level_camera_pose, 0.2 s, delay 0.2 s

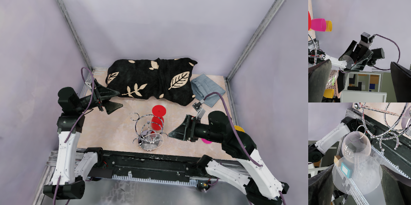R 96 640 248, -83 41 38, 52 81 27, 66. L -155 573 384, 89 3 46, 3 -100 0, 88. Camera 1000, 1 84 54, 100 -1 0
R524660312417541538552581527066 L461643346589503546503400500088

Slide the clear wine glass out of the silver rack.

R523652321411512544520597515051 L462641344589501546502400498085
